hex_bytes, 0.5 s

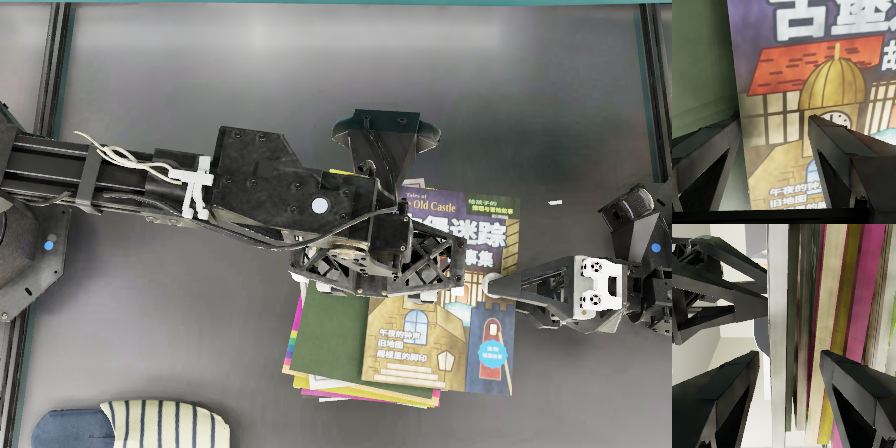R 157 628 95, -99 0 13, 0 100 0, 33. L 42 606 102, 17 99 -3, 98 -17 -12, 36. Camera 809, -2 97 25, 100 2 0

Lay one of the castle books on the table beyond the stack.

8047A07FE8117FB7F6FFF8277936B980880080068A
